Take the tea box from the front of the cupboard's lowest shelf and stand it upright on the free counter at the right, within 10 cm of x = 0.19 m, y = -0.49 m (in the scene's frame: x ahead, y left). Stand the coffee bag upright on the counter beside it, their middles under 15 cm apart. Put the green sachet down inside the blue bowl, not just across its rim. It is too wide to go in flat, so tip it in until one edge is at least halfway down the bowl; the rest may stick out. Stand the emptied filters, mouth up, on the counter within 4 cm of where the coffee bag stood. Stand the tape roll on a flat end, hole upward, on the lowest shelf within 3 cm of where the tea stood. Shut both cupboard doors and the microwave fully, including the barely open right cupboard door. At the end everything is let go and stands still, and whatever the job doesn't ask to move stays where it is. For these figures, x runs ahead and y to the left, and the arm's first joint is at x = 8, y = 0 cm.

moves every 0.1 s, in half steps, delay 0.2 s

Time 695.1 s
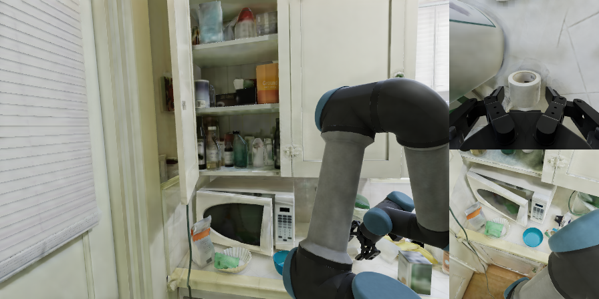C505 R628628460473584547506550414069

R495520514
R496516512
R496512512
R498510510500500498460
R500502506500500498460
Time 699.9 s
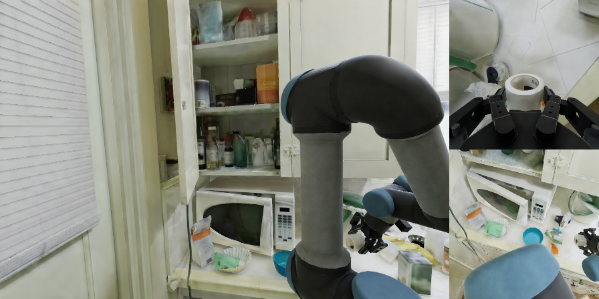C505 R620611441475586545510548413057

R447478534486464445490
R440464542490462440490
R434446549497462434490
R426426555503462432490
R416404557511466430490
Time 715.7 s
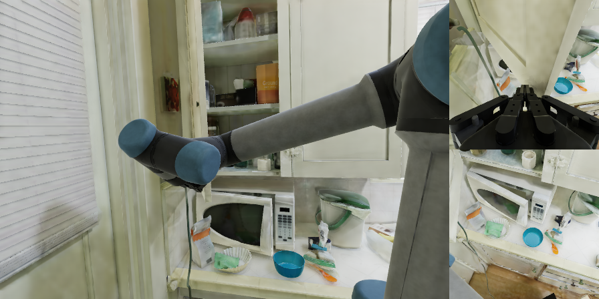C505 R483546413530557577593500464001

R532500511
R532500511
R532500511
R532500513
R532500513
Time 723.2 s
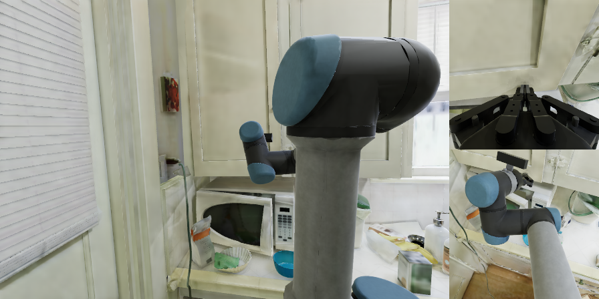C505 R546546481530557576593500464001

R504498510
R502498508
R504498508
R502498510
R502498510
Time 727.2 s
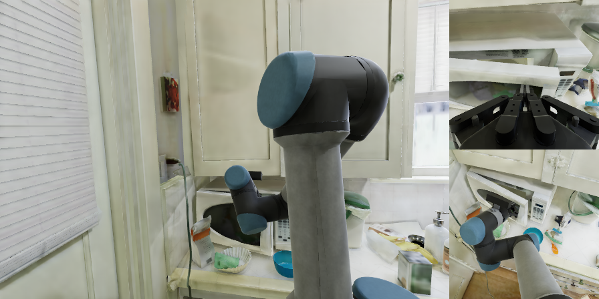C505 R533580467530558576593500464001

R508496512
R507496516
R509496518
R511496520
R511496522
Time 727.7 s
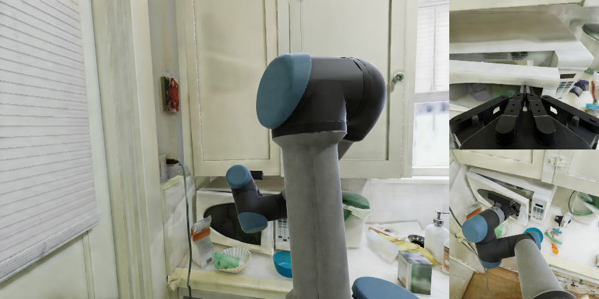C505 R534580470530558576593500464001

R515496527
R519496529
R515496521
R509496518
R505496518
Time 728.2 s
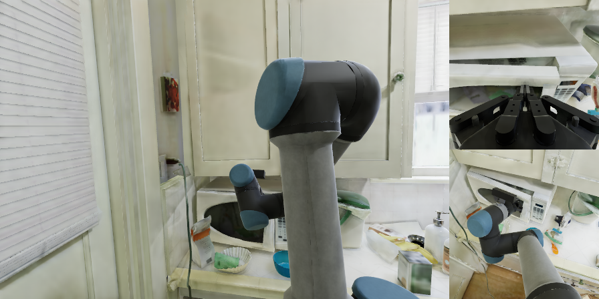C505 R537580474530558576593500464001

R507496520
R507496518
R505498516
R505496516
R504496510
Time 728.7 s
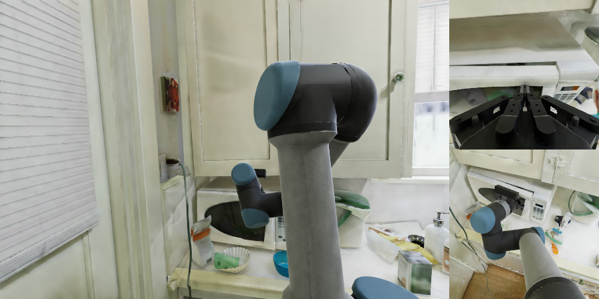C505 R539580478530558576593500464001

R502496506
R498490496500500500514
R494482488500500500512
R493476482500500500511
R493476480500500500540
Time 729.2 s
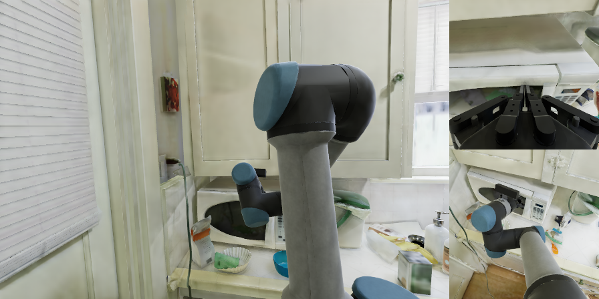C505 R539579479530558576593500464003

R493474478500500500540
R491474476502500500540
R493482484502500500537
R496492492500500500525
R500496498500498500513
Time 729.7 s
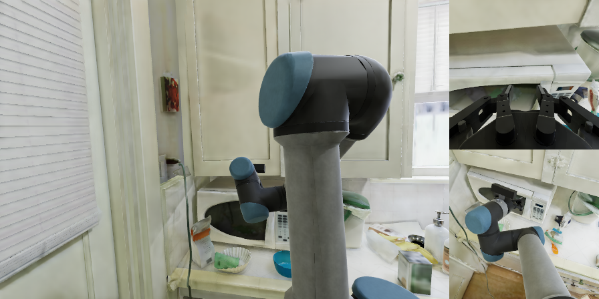C505 R537574474530558576593500464046

R500494500
R500494500
R500496500
hold
hold
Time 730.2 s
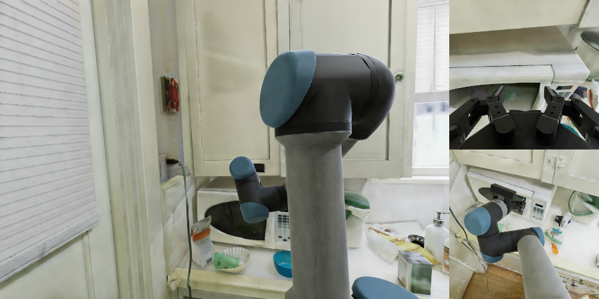C505 R537573473529558576594500465065

hold
R496500502500500502500
R488504508496500506500
R473512517492500510500
R457520524487500516500
R441526528483502519500
R429530527477504523500
R421534525473506525500
R415534521471508529500
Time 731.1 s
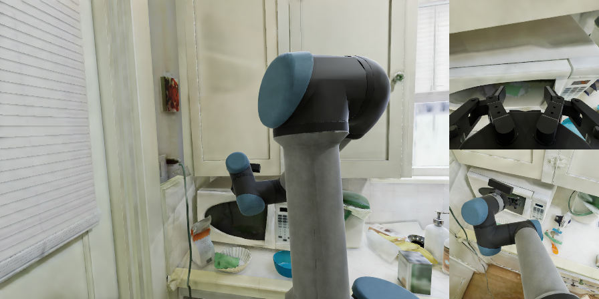C505 R529577477523567571593506463065

R409534512469510529500
R406532502465512529500
R406530492463516527500
R409524482461520524500
R411518474461522522500
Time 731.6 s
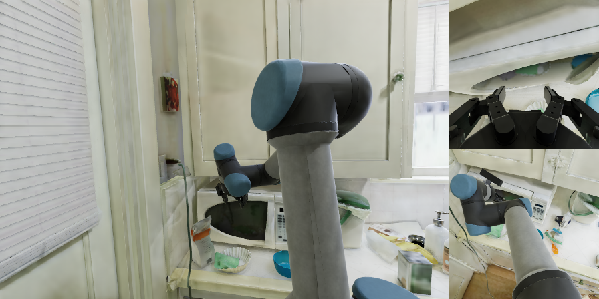C505 R509584480511586550587516453065

R417512467459522518500
R423508461461522516500
R432502457463522513500
R440498458468522509500
R448496460472520505500
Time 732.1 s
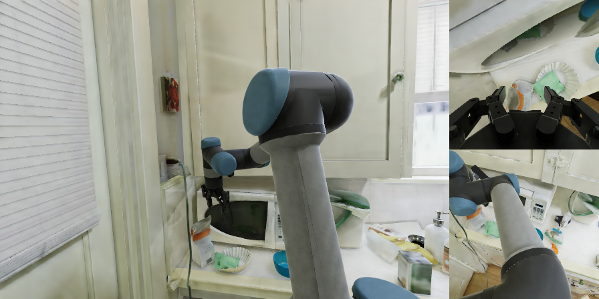C505 R491586473503598521575512434065

R457496464476518503500
R469498473482512503500
R481500483488508502500
R490502494
R496504498
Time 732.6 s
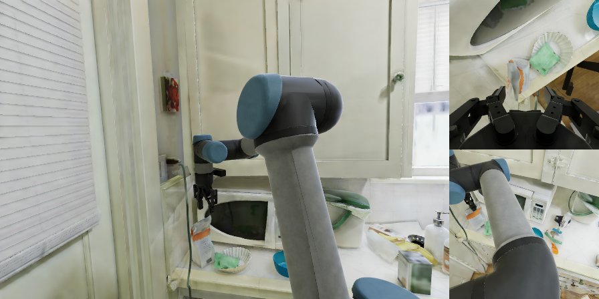C505 R481584465500600501564501423065

R498504500
R498504500
R498504500
R498504500
R498504500
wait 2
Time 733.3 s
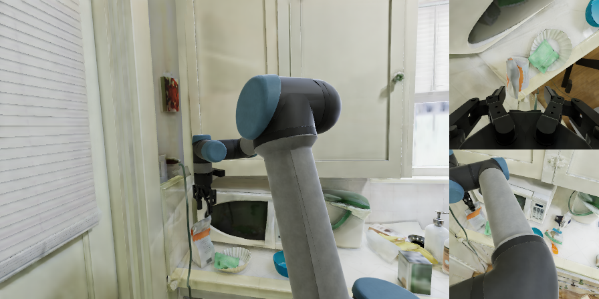C505 R481584465500600500564500423065

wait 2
R496508508498498502500
R491516514496496504500
R489524520496496506500
R493518514
R493518516498498504500
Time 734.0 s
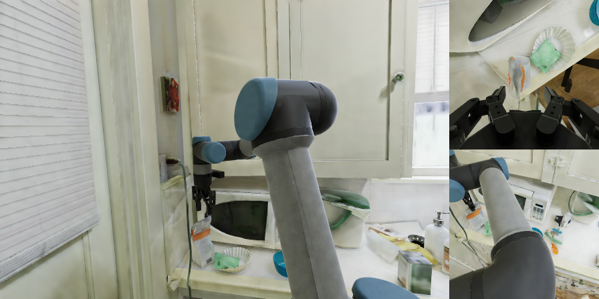C505 R479586466499600498565500424065

R493518518496498504500
R491524522496496506500
R495520518496498506500
R498522512
R500526506
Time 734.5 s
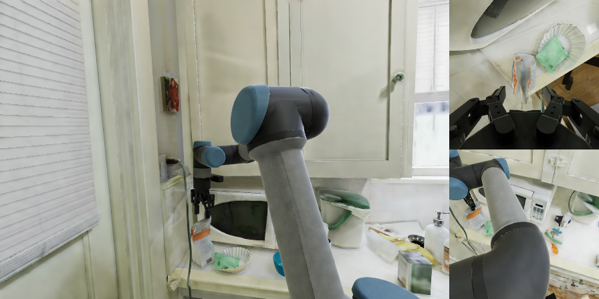C505 R477591469495600495566500425065

R500532504
R500528502
R500530500
R500532498
R500534496
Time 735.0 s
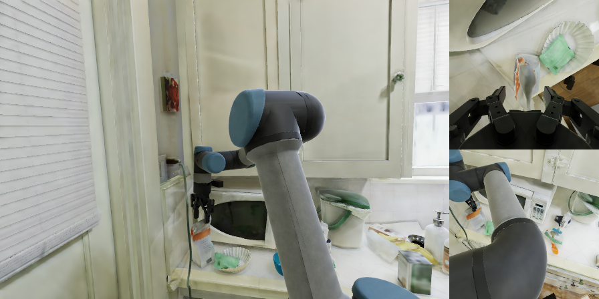C505 R476597471494600495567500426065

R500530496
R500528496
R502518496498500500460
R502510496498500500460
R502504496498500500460
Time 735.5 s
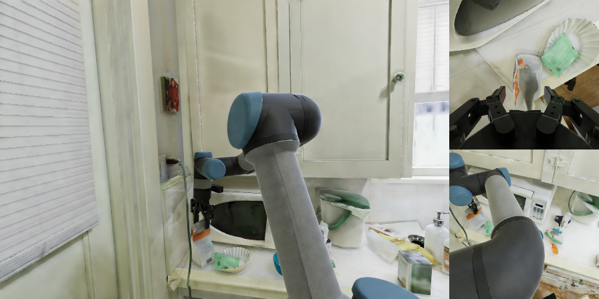C505 R476602471494600495567500425063

R502504500500500500460
R502504500500500500469
R502502500500500500478
R502502498500500500481
R502502498500500500481
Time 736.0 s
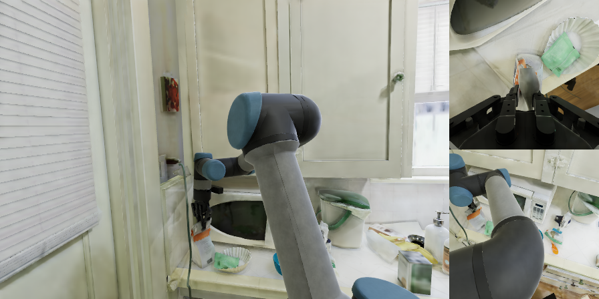C505 R476603470493600494567500426019

R502502500500500500482
hold
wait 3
R502488500
R502476500
R500466500
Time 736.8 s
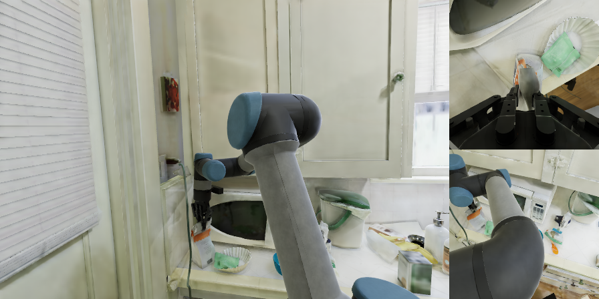C505 R476603470493600494567500426019

R498468502
R498466504
R498462504
R498456504
R498458504
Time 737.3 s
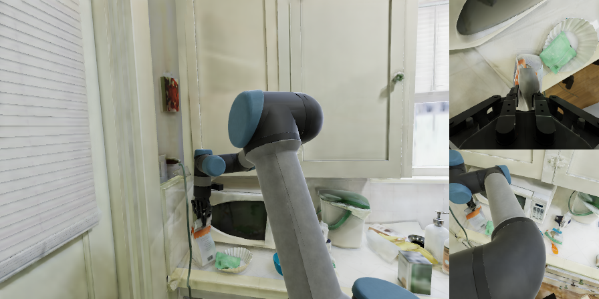C505 R476599470494600493567499426019

R498458504
R498456504
R498454506
R498458506
R498458506
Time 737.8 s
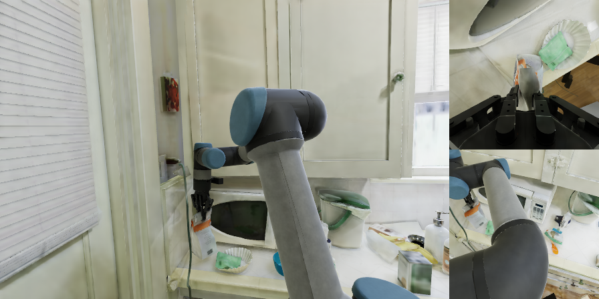C505 R476592470494600493567499426019

R498456504
R498454504
R498460504
R498472504
R498482504
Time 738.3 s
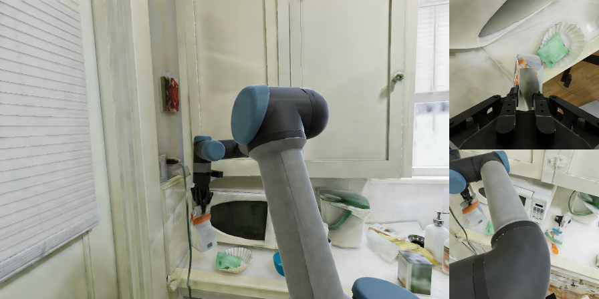C505 R476585470494600493567499426018

R498486504
R498486504
R498490502
R500496502
R500498500
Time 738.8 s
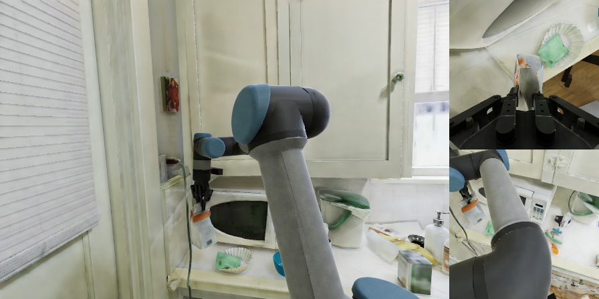C505 R476583470494600494567500426018

hold
hold
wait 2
R524494499
R588478493500500498490
R677460477502498494490
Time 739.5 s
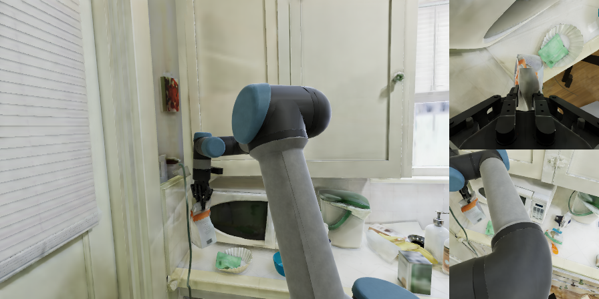C505 R476582470493600494567500426018

R750452448502498492490
R784456409500498490490
R779472373498498490490
R748492348498498490490
R698512346496498492490
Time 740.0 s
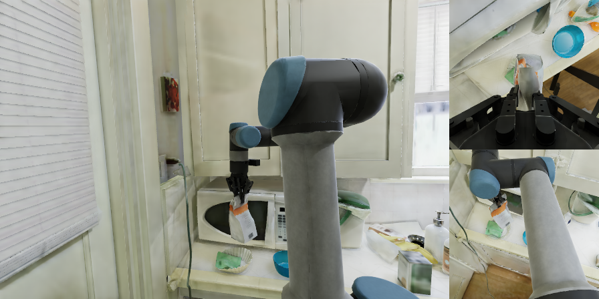C505 R522573459498600496568498426018

R641522365496498494490
R582520411
R534512457
R508506488
R500506498
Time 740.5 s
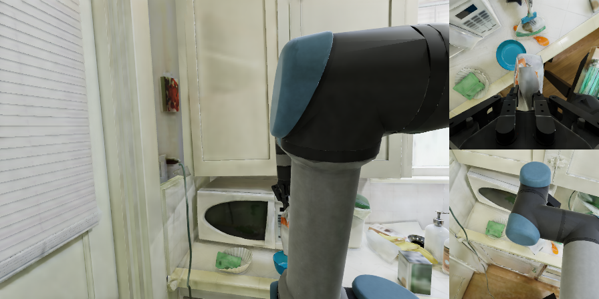C505 R559575431504600495569493428018

R500506498
R500506498
R500504496
R500504498
hold
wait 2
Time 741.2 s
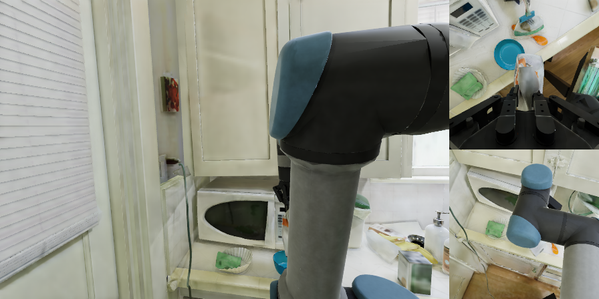C505 R559575430504600494569493428018

R514504505
R553514520498502502490
R609528534498502504490
R661542540498502508490
R699550530500502508490
R718556511500502510490
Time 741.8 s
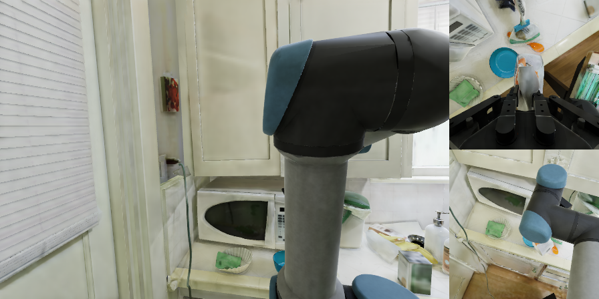C505 R568578433503600493568493427018

R719558489502502510490
R697554470504502510490
R660544462504502506490
R601528470
R545514486
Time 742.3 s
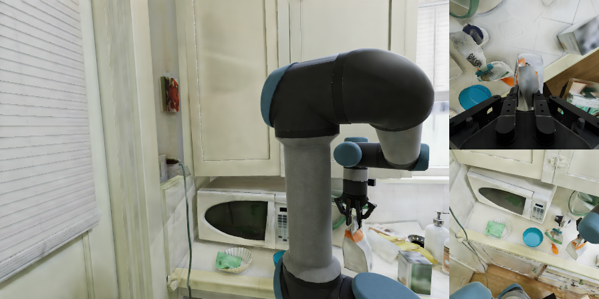C505 R618591433495600493567499426018

R510504498
hold
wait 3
R500512502
R500522502
R500530500
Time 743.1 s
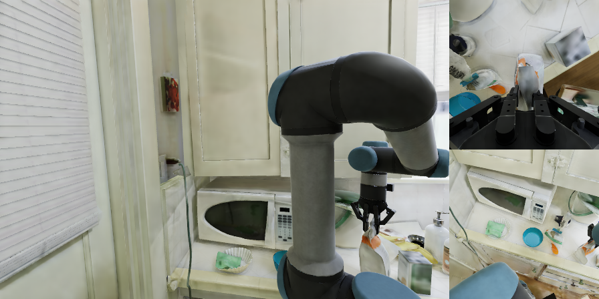C505 R627594430494600494567500426018

R500530500
R498532500
R498528500
R498522500
R498512500
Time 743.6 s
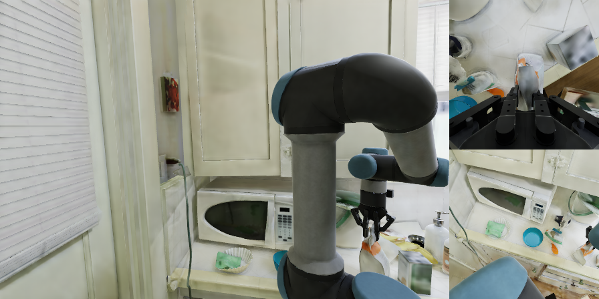C505 R628600431494600494567500426018

R498506500
R498502500500500502540
R498502500500500502540
R500500500500500502540
R500500500500500500531
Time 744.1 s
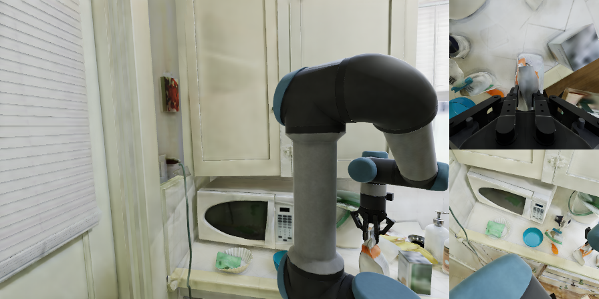C505 R627602431494600494567500426024

R500500500500500500518
R500500500500500500506
hold
hold
hold
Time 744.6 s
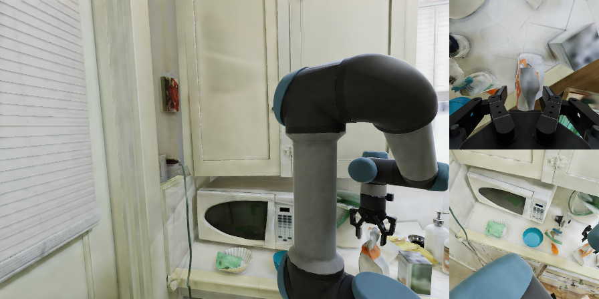C505 R627603430493600494567500426060

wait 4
R502488500
R502476502
R502466502
R502466502
R500466500
R500466502
R500474502
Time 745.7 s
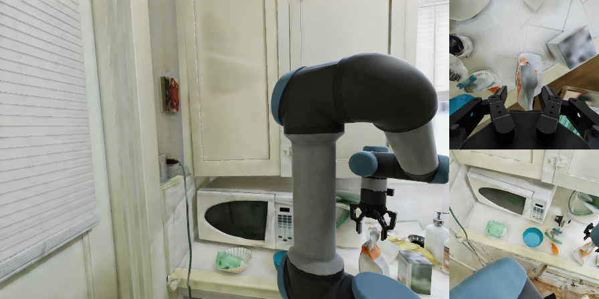C505 R628598431493600494567500426060

R502472502
R500470500
R500464502
R500474502
R502474502500500498460
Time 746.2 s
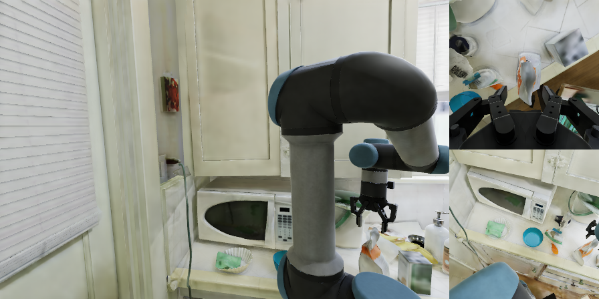C505 R628591431493600494567500426060

R500470500500500498460
R500464502502500500460
R500474502502500500460
R500486502500500500473
R500496500500500498486
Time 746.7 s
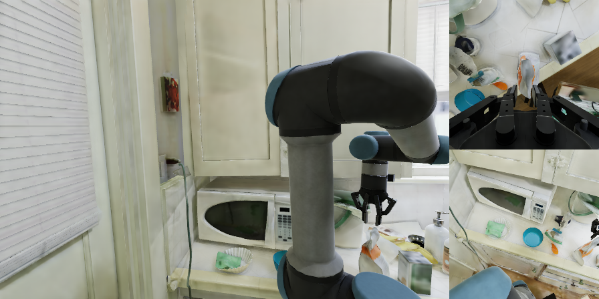C505 R628585431493600494567500426027

hold
hold
hold
hold
R502498504504500500499
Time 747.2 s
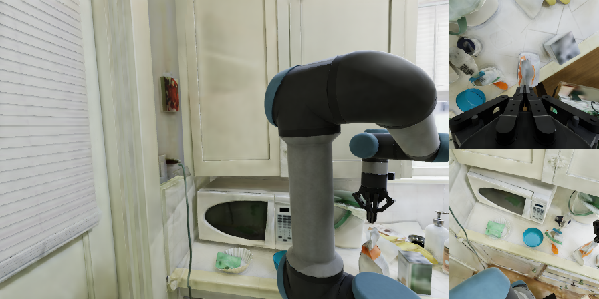C505 R628584431493600494567500426001

R513492515514498497499
R531482529530494493499
R550468542545490486499
R564450551555486480499
R572432551561482470499
R574414545562478462499
R571400533560476456499
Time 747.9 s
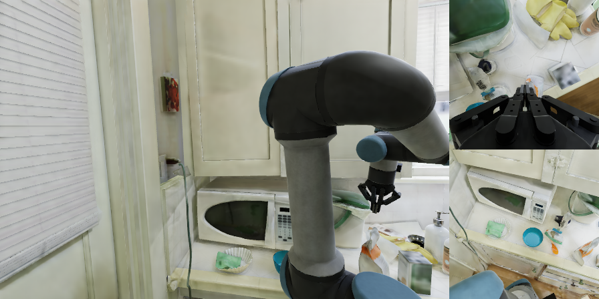C505 R638576440503597524573515433001

R561392520554474452499
R550394510546476450499
R534406501536478451499
R522428497526484461499
R510456496515490475499
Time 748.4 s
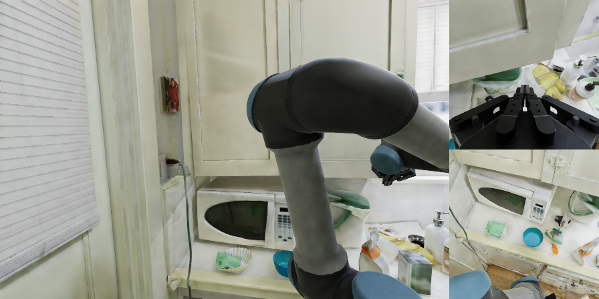C505 R651555446523575562588512454001

R504482498506496490499
hold
hold
hold
hold
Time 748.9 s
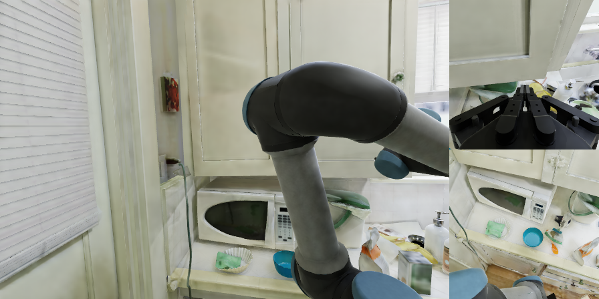C505 R654545446530562573592500461001

R506500510
R507502522
R509502530
R505500522
R505498516
R505498514
